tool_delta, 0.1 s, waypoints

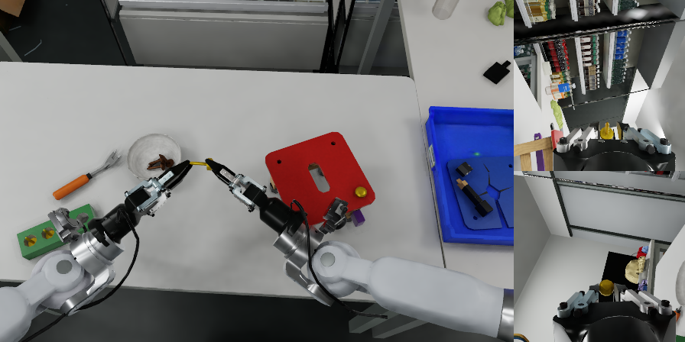R -81 662 350, -79 -18 58, -3 96 27, 22. L -127 662 346, 75 -19 63, -2 -96 -26, 25. Camera 896, 0 89 45, 100 0 0

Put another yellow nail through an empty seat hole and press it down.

R519508488487482477478 L519486444509485520501
